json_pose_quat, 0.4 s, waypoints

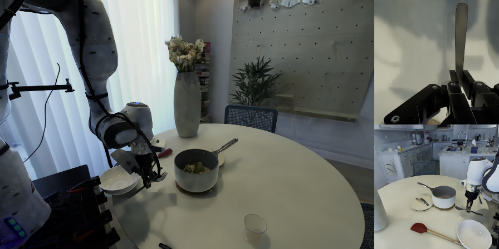R 382 -2 72, -1 1 -100, -16 99 2, 9. Camera 188 -584 584, 52 76 -39, 82 -57 -2
{"arm": {"position": [0.382, -0.002, 0.072], "rotation": [0.005, 0.082, -0.997, -0.008], "gripper": 0.009}}

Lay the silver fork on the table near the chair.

{"arm": {"position": [0.415, 0.155, 0.118], "rotation": [0.001, 0.065, -0.998, -0.003], "gripper": 0.000}}
